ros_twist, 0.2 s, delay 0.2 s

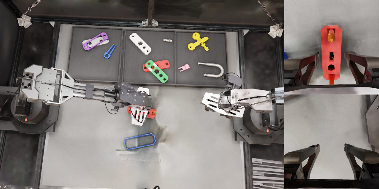R 11 -269 102, -1 0 -100, -32 -95 0, 49. L 11 17 24, 1 0 -100, 99 -14 1, 49. Camera -164 10 1061, 23 1 -97, 5 -100 0

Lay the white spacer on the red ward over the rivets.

right_twist: {linear: {x: 0.000, y: 0.000, z: 0.000}, angular: {x: 0.00, y: 0.00, z: 0.00}}
right_gripper: {position: 0.049}
left_twist: {linear: {x: 0.137, y: 0.007, z: 0.040}, angular: {x: 0.00, y: 0.00, z: -0.27}}
left_gripper: {position: 0.049}
